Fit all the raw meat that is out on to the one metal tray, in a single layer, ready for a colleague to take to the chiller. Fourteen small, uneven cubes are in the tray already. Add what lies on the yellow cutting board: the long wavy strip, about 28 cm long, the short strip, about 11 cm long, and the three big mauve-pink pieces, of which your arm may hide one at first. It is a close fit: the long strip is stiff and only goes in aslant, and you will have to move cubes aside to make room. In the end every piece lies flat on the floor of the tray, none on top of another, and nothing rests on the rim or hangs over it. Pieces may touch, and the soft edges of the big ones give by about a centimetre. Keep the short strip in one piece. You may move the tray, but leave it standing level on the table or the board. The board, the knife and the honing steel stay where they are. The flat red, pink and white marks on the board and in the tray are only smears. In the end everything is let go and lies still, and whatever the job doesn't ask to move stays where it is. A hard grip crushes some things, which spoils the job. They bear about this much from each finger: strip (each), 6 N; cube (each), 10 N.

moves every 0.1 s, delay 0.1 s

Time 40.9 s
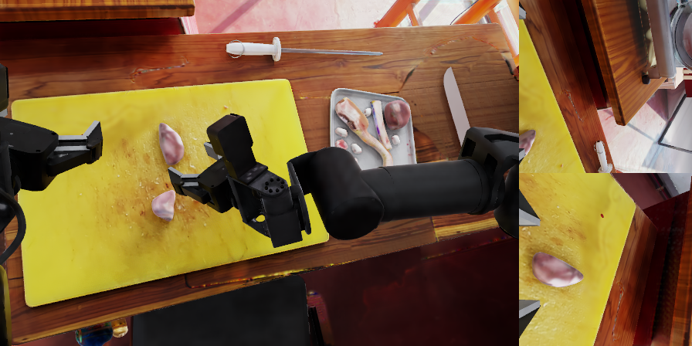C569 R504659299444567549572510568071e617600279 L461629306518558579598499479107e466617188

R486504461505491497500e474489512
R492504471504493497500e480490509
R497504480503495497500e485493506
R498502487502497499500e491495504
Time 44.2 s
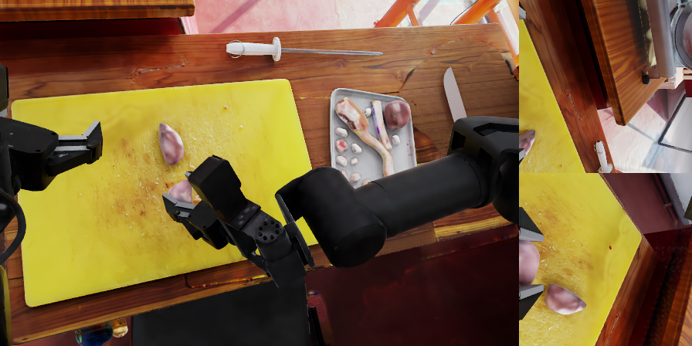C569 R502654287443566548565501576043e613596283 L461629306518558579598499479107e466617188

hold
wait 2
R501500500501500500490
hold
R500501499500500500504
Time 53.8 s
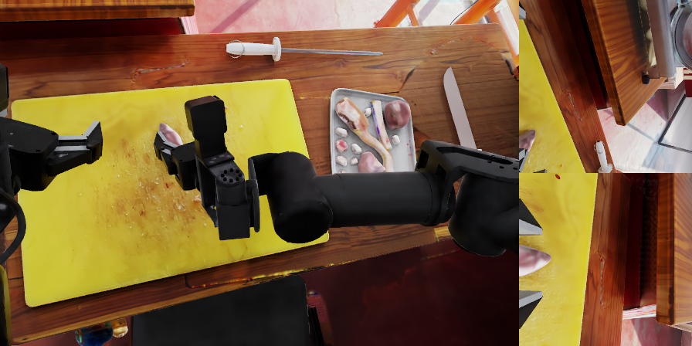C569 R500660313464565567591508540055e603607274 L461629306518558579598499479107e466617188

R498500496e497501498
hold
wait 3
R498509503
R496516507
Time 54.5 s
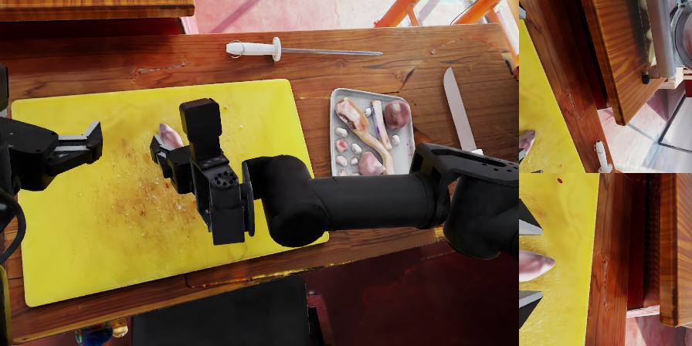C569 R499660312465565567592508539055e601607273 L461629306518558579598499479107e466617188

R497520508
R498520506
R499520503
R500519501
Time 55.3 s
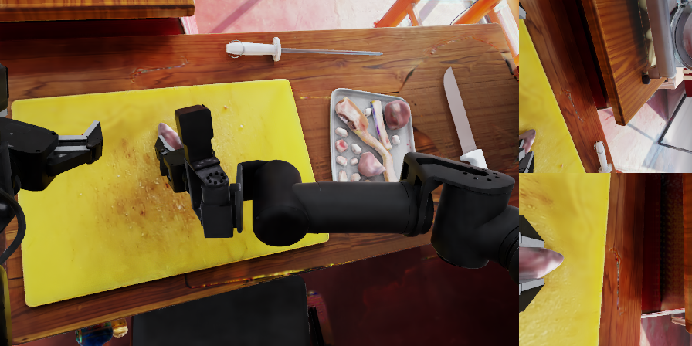C569 R498672315466566567592508539031e598610270 L461629306518558579598499479107e466617188

R500487500500500500493
R501473500500500500493
R508459503501500501493
R516453504e525491512
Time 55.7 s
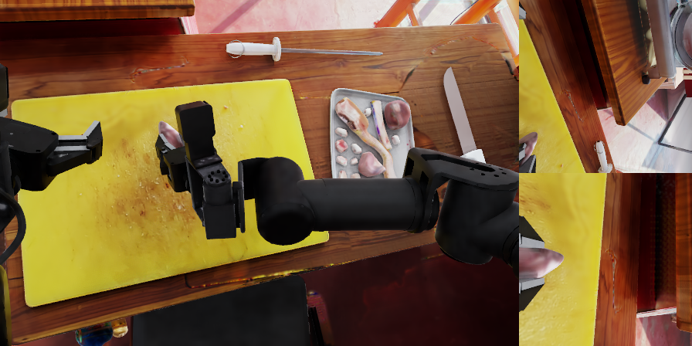C569 R499666314466567567592508539030e600608272 L461629306518558579598499479107e466617188

R516460504
R513467503
R508482502
R502493503
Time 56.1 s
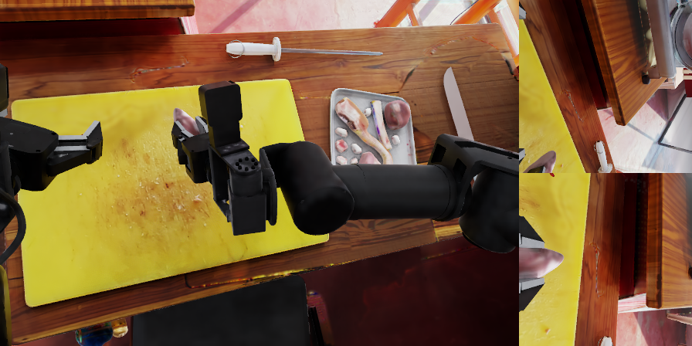C569 R505652314466566567592508538030e608605275 L461629306518558579598499479107e466617188

hold
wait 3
R503500503e503498502
R512504507502498498490e511494505
R526509514505497496490e521488508
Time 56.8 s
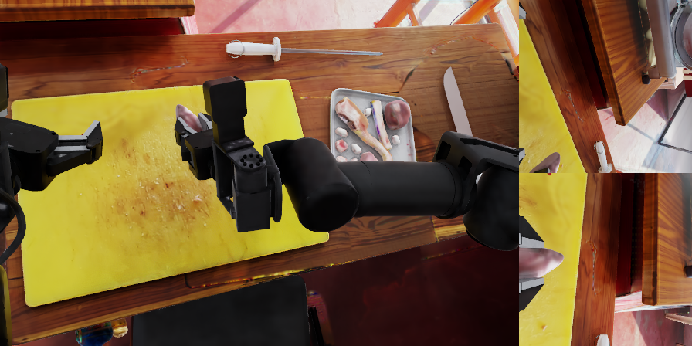C569 R506651315466566567592508539030e610604277 L461629306518558579598499479107e466617188

R541513521506496493504e531482511
R555515527507496491500e539475512
R569514532508496490490e547468511
R583513533507496489490e553462507
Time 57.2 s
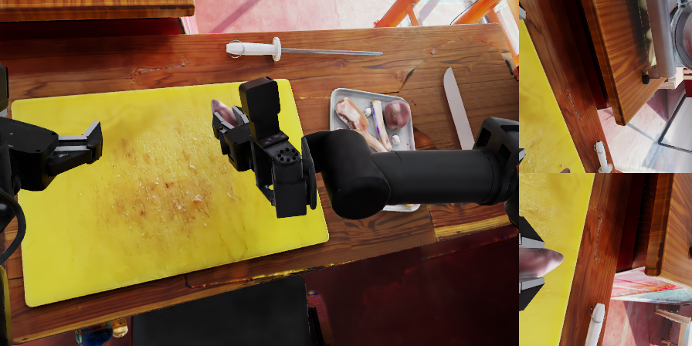C569 R525657324468564570589495545030e624596280 L461629306518558579598499479107e466617188

R595510533505498489504e557456501
R605505530503500489500e559453492
R611500523502502490490e559452482
R612495514500505493490e557453472
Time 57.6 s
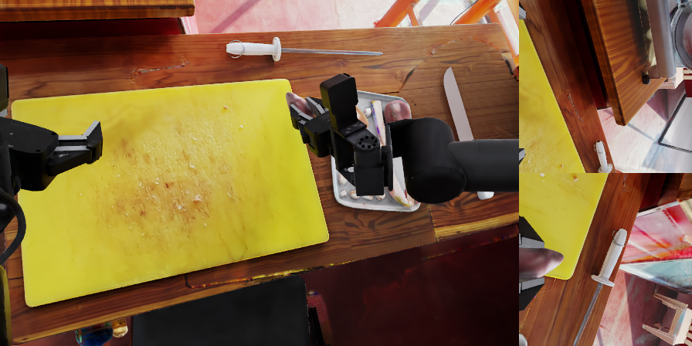C569 R565661335476564573586479547029e647579277 L461629306518558579598499479107e466617188

R608491502498507496504e553457461
R599488491497508499500e548463452
R585488481496510503500e541471446
R568489474497511507490e533480442
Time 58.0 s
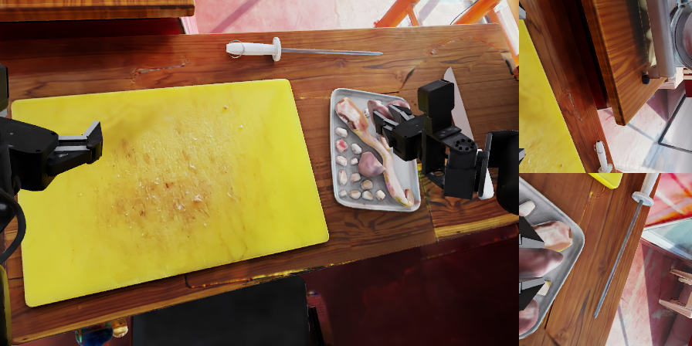C569 R608659333486568572589478539029e667562261 L461629306518558579598499479107e466617188

R550490471498510510504e526489441
R534492469498509512500e518496443
R519493472499509513500e512502449
R508495476499507513500e506505457
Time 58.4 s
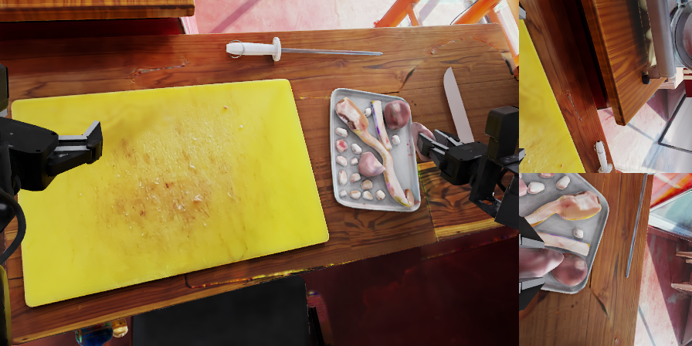C569 R626655321485569571596493527029e677558237 L461629306518558579598499479107e466617188

R501497480499505512500e503508464
R496495488501504510500e501509472
R495494495502502506500e500506485
R497497498e500502494
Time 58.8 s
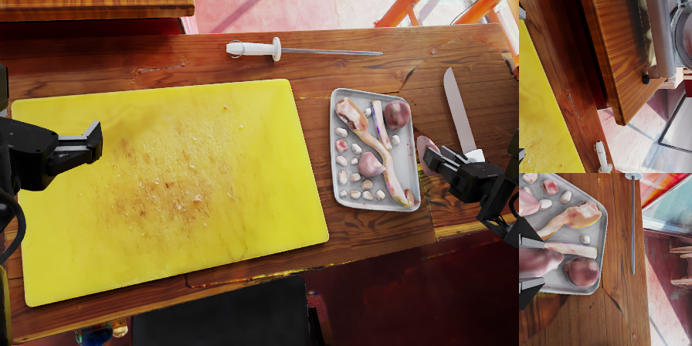C569 R627654313480566572598508520029e678560224 L461629306518558579598499479107e466617188

R499499500
hold
hold
hold
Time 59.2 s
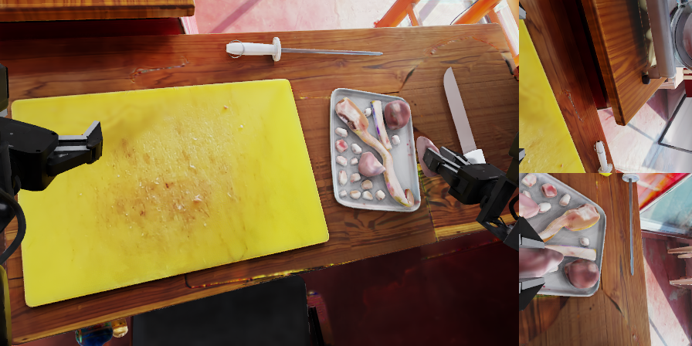C569 R627654313479566572598509520029e678560225 L461629306518558579598499479107e466617188

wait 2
R499508503
R498517506
R499524506
R500527503
R500529499498499498500
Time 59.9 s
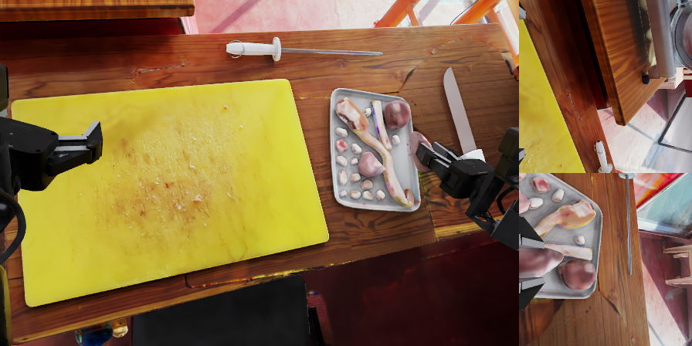C569 R626659317479564574598510519029e676558242 L461629306518558579598499479107e466617188

R500529499
R499527499
R500527497
R500523496
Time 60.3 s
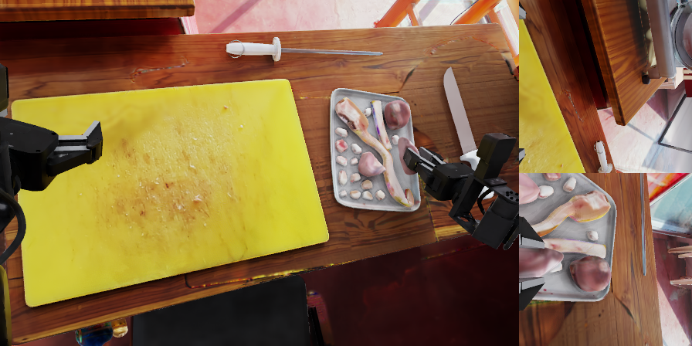C569 R626669317479565573598509520029e671562256 L461629306518558579598499479107e466617188

R500518497
R500510498499500500514
R500504499499500500509
R500501500500500500505
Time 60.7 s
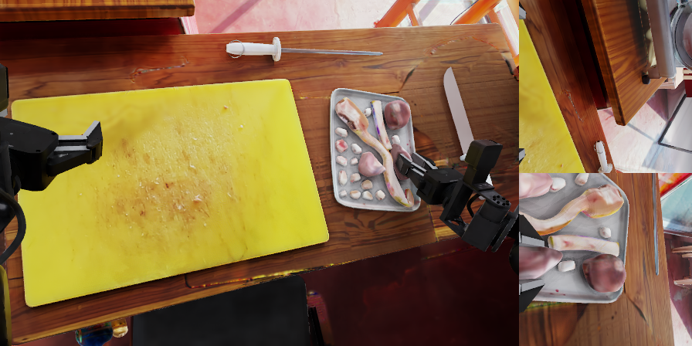C569 R626675317479566573598509520035e668566259 L461629306518558579598499479107e466617188

hold
R501488499
R502474499
R510460499
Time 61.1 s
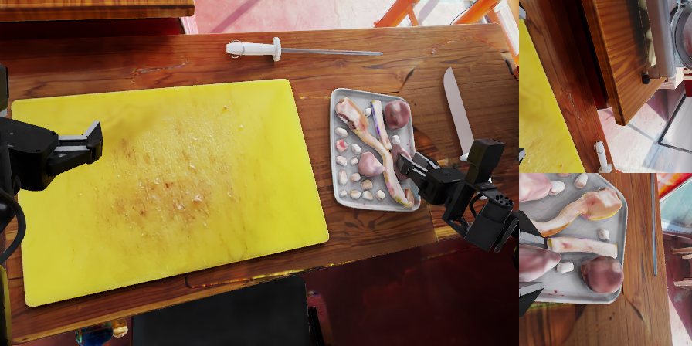C569 R626672316479566572598509520038e670564255 L461629306518558579598499479107e466617188

R518456498
R512469501
R507468504502503503500
R508475501501501501500
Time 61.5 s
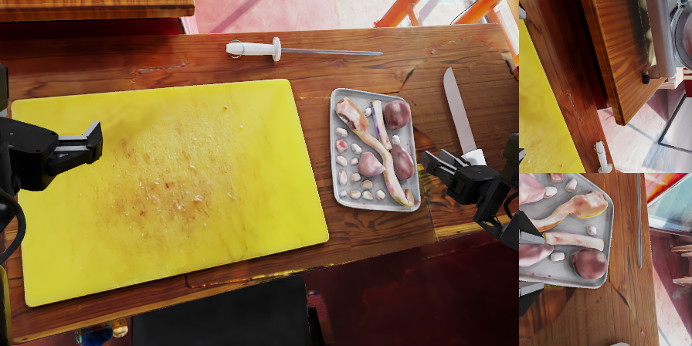C569 R630659314479567571597508521038e678559229 L461629306518558579598499479107e466617188

R522464500502503500500
R524457495
R527454493
R523460494
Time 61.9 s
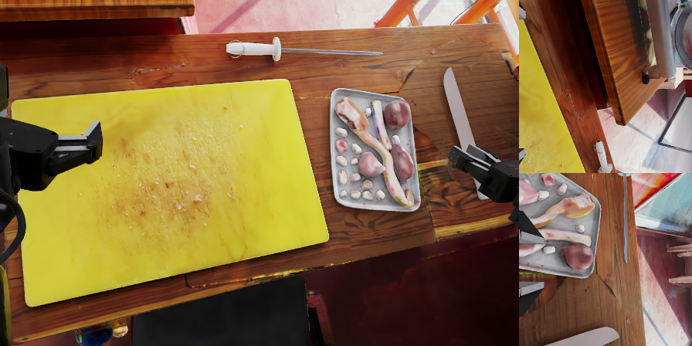C569 R638645312479566572598509520038e676563205 L461629306518558579598499479107e466617188

R520466495
R511482497
R504495499
R499501498
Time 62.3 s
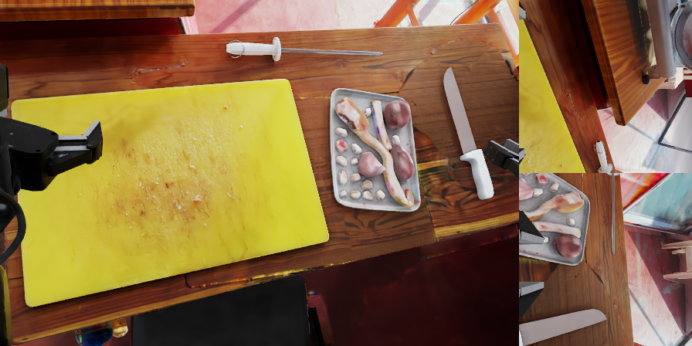C569 R644633311480565573598508520038e673560196 L461629306518558579598499479107e466617188

R500501498
R500501498
R500501498
hold
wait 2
